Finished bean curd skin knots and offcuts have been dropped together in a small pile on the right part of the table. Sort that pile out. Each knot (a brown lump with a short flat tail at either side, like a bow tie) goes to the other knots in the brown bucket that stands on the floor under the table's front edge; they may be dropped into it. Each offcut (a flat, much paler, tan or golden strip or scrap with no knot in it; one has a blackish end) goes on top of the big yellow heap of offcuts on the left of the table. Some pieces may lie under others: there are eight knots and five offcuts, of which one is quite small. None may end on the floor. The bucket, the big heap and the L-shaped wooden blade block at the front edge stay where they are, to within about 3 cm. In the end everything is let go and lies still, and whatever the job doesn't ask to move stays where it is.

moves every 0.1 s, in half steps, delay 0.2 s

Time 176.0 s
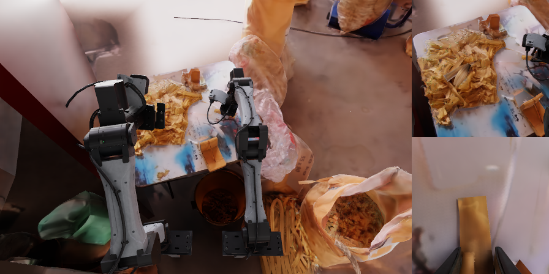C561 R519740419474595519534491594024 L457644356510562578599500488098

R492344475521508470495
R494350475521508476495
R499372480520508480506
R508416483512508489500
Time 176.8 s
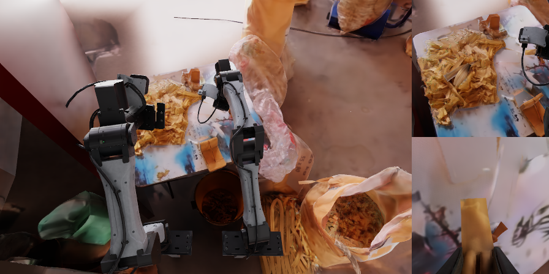C561 R517723414496596527533476591023 L457644356510562578599500488098

R502450493505502503500
R500452494505502503500
R500456498507502504500
R500468500507500502500
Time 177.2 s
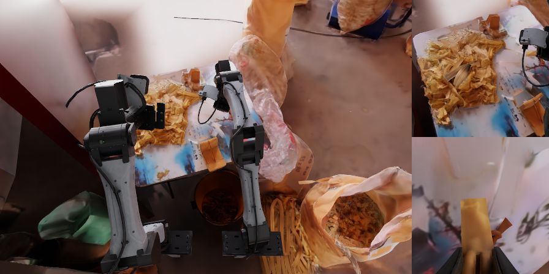C561 R517721413496596527534476591023 L457644356510562578599500488098

R500488500
R500510500
R500524500
R500524500
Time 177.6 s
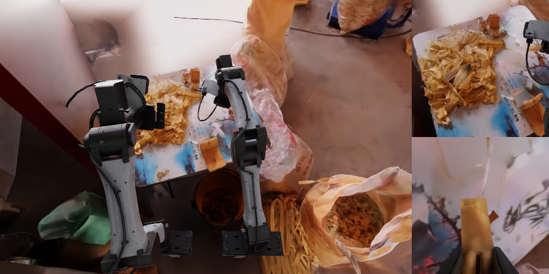C561 R517714413496595531535472590023 L457644356510562578599500488098

R500524500
R498522500
R499516502
R497512505
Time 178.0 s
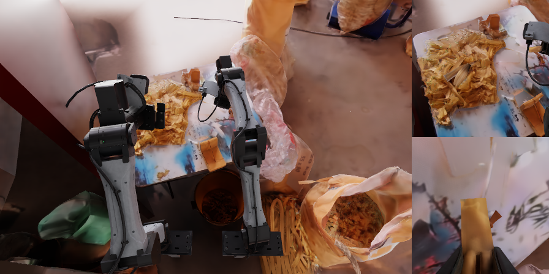C561 R517715413496595530534473590023 L457644356510562578599500488098

R499512502
R498512500
R500506502
hold
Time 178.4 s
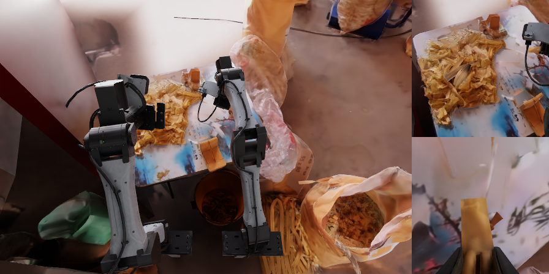C561 R517717413495595530534474590023 L457644356510562578599500488098

hold
hold
R500494500
R500494500
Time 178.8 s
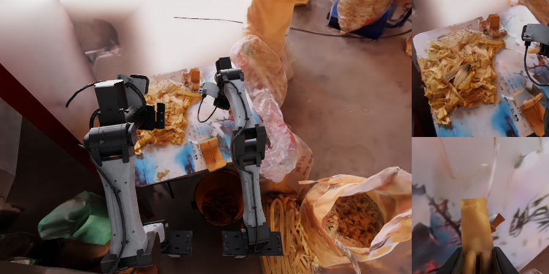C561 R517717413495596529534474590023 L457644356510562578599500488098

R500494502
R472490503503490503500
R445488504506480507500
R394488498509460512500
R350490493512442515500
R319488488517430518500
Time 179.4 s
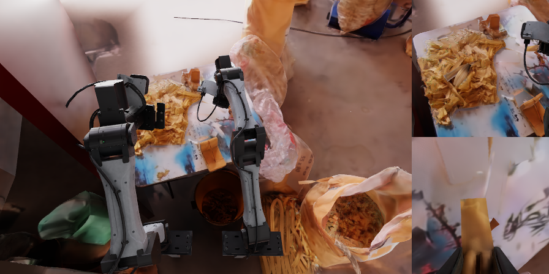C561 R512715414491594532529472591023 L457644356510562578599500488098

R312486484521426519500
R319488478522426521500
R326492474522426521500
R330504463520426520500
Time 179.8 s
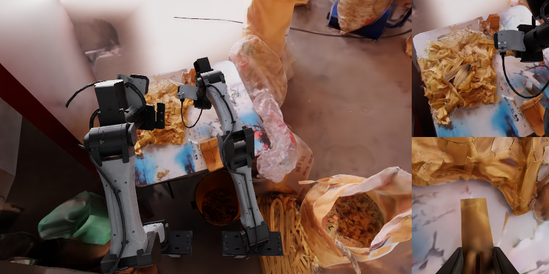C561 R484712412471590533499465594023 L457644356510562578599500488098

R328514455519426518500
R344524453517434516500
R359528456515440517500
R403530469507458513500
